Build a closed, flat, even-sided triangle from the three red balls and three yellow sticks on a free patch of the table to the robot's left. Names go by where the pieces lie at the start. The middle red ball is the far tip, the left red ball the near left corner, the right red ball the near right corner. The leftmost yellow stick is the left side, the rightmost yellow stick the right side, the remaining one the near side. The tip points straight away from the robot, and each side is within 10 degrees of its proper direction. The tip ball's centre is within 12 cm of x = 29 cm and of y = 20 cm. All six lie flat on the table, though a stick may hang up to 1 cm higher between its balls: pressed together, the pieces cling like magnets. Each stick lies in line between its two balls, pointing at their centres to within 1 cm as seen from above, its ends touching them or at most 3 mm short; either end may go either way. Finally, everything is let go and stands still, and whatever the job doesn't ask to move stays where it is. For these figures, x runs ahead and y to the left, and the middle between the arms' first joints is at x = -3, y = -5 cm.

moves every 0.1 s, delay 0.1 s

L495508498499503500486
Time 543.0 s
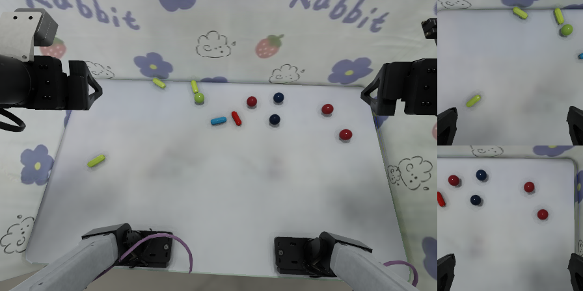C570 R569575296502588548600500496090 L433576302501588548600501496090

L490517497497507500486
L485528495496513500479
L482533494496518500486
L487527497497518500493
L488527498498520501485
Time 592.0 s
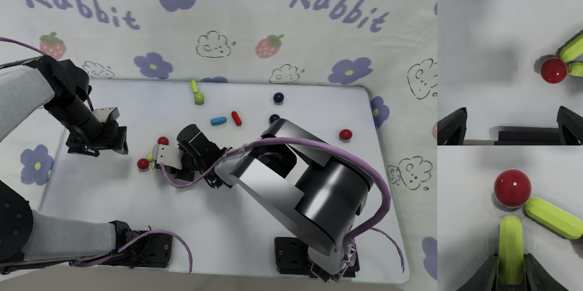C570 R454652286419558504505500600027 L423631290502598478600500506074

R500498501
R500498500
hold
R498484503
R496470504502500502500
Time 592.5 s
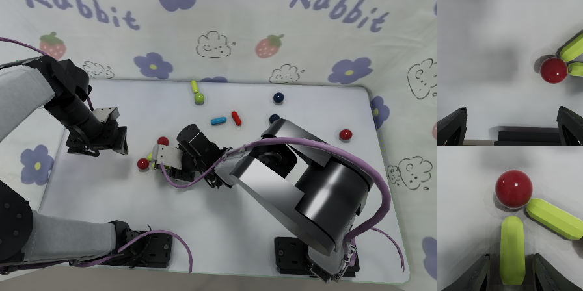C570 R453652285419558504505500600033 L423631290502598478600500506074

R499456507502502502500
R502446510502504502500
R508452518502510499500
R513464525501516495500
R520482535500522492500
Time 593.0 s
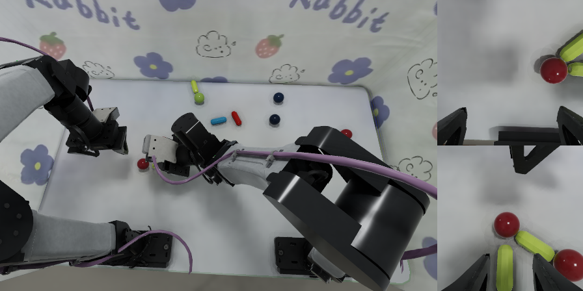C570 R452636288416554508507496600033 L423631290502598478600500506074

R523492543500526491500
R524496548500529491500
R523496551501530492500
R518494539502523495500
R518496540502523495500
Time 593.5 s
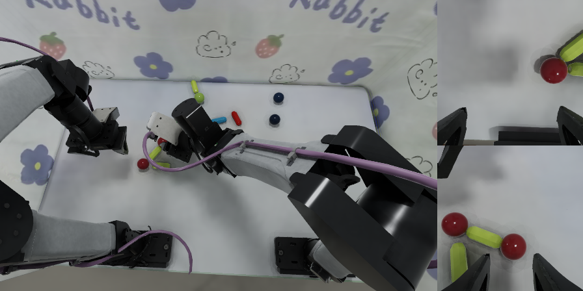C570 R458633302426560530533493594033 L423631290502598478600500506074

R520500543501525494500
R517500537500521495500
R519504540500523494500
R522509541499525492500
R520510533499521493500
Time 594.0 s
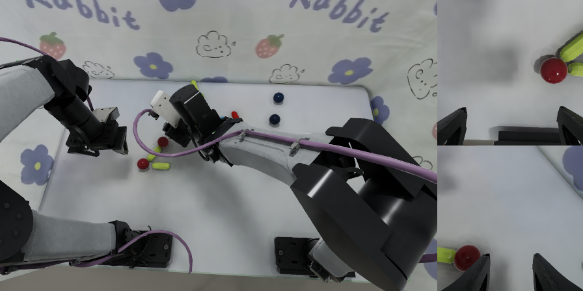C570 R461630316437561548553489584033 L423631290502598478600500506074

R522508537499523493500
R525507540499525493500
R520506534499521494500
R523507537498523493500
R525509538498525492500
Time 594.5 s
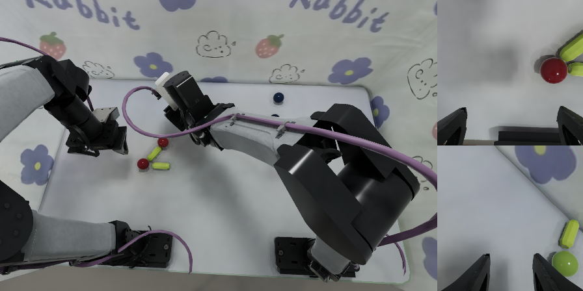C570 R465630329452564561569485570033 L423631290502598478600500506074

R522509532498522493500
R525512533498524492500
R527515534497525492500
R523513530497522493500
R524517527497520493500
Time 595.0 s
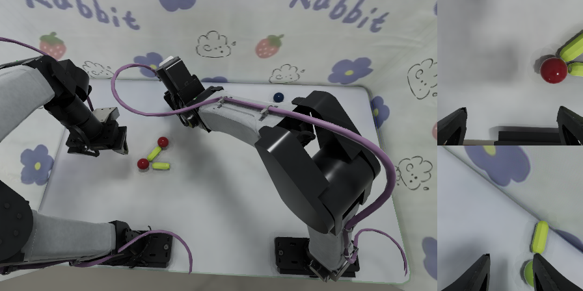C570 R468632344472566570584481551033 L423631290502598478600500506074

R523519521497517493500
R519520520498516494500
R518518514498513495500
R517516511499510495500
R515513509499508496500
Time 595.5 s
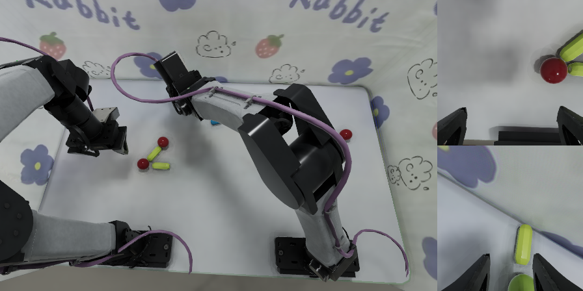C570 R470637349483569571589480542033 L423631290502598478600500506074

R513512510500507497500
R512512510500506497500
R512511508500505497500
R511510508501505497500
R510509509501505498500
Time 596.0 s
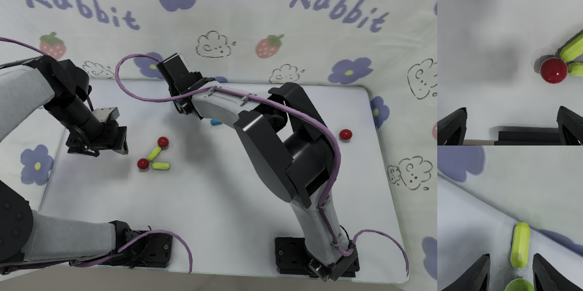C570 R472641351485570570589479540033 L423631290502598478600500506074

R509508510501505498500
R508506509502505498500
R508503508502504498500
R508501507502504498500
R508501507502504499500
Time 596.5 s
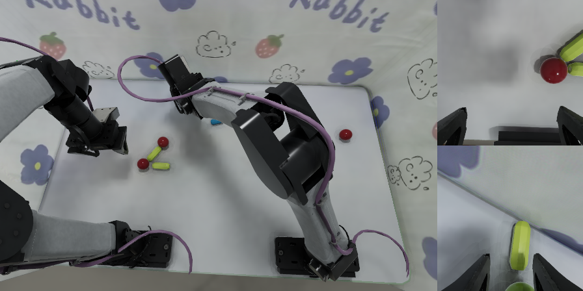C570 R472643352486570570589479540033 L423631290502598478600500506074

R508501507502504499500
R508501507502504498500
R507501506502504498500
R505501504501503499500
R503500501
hold
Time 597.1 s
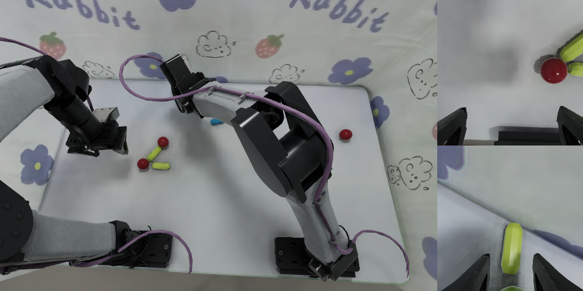C570 R474643353489569571590477537033 L423631290502598478600500506074

hold
hold
hold
R499506504
R499511507
R499514509
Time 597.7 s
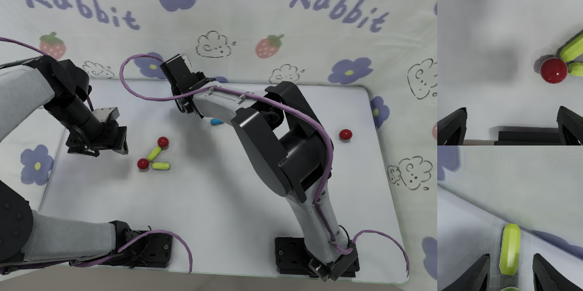C570 R474644354489569572591477536033 L423631290502598478600500506074

R500515508
R499513506
R497509506
R496507506
R496507505
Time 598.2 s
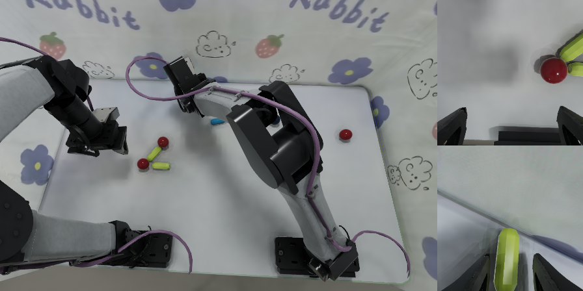C570 R475649357491569572591477534033 L423631290502598478600500506074

R497508505
R497508504
R497506502
R497504500
R496502499
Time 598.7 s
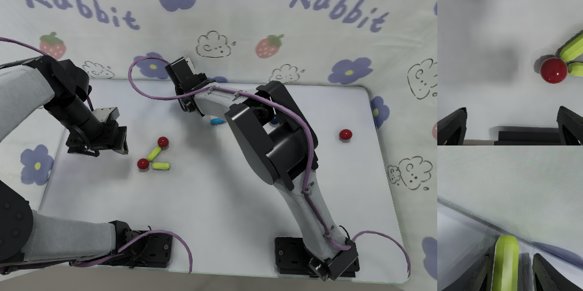C570 R475651359491569572591477533033 L423631290502598478600500506074

R496502499
R496502499
R497502499
R498502499
R499502499
hold
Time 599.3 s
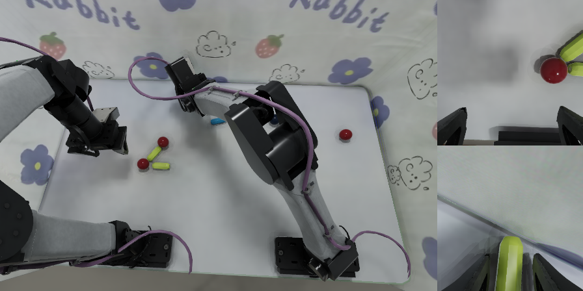C570 R474651359489569571591477536033 L423631290502598478600500506074

hold
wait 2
R501502500500501499491
R501503500500501499491
R501503500500501500478
R501502500500501500483
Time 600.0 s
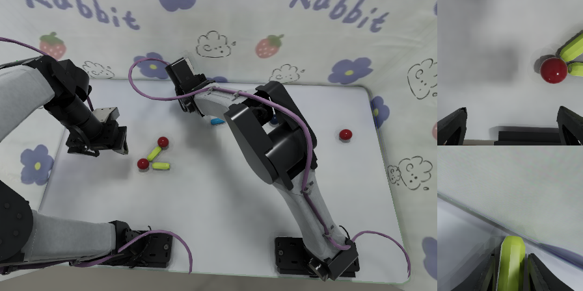C570 R474651359489569572591477536023 L423631290502598478600500506074

R502503499500501499488
R503504497499501499490
R503504498499501499490
R503504498499501499490
R496488495500500499490
R489473492501500500490
R487459486
R485444480500499501490
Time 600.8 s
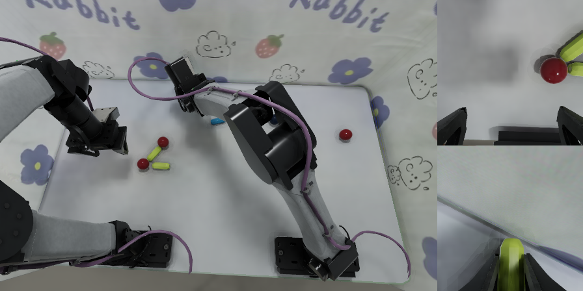C570 R473651358490569571590476536019 L423631290502598478600500506074

R485440470500497503490
R487440464501495505490
R492451463500495506490
R494468459498493506490
R493479456498492506490
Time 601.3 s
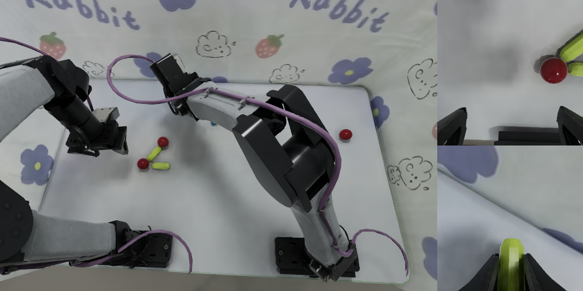C570 R470638348485570570588478541019 L423631290502598478600500506074

R492482453498491507490
R487477454500491509490
R484471456502491511490
R484470459502491512490
R485471458502491512490
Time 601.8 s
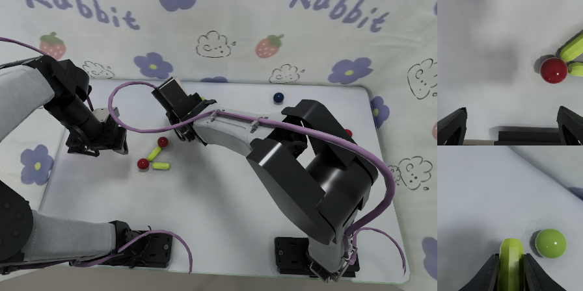C570 R470640328478574563583481552019 L423631290502598478600500506074

R486474458501491512490
R487476457500491512490
R485478456500491512490
R485480456500491512490
R486481456499492511490
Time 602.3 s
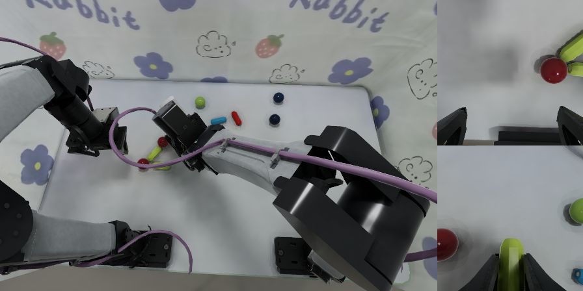C570 R468638311466574557578488562019 L423631290502598478600500506074

R485491460499492511490
R484499464499492511490
R484503470499493510490
R484506483499495509490
R484506495500497509490
